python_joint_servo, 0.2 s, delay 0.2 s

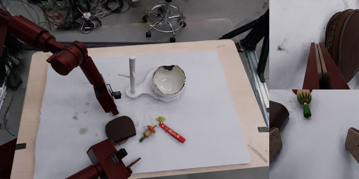R joints 138 -87 -125 -80 -24 43 42, 432 -147 17, 81 8 -58, 10 -100 0, 74. L joints 8 94 -17 -55 -61 50 -45, 448 13 22, 10 -54 -84, -11 -84 53, 0. Camera 398 -234 736, 21 37 -90, 88 -48 1
right.servo_j([2.404, -1.527, -2.175, -1.398, -0.415, 0.757, 0.740])
right.gripper.move(0.074)
left.servo_j([0.145, 1.637, -0.291, -0.968, -1.056, 0.865, -0.788])
left.gripper.move(0.000)

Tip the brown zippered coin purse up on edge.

left.servo_j([0.148, 1.646, -0.286, -0.964, -1.047, 0.857, -0.794])
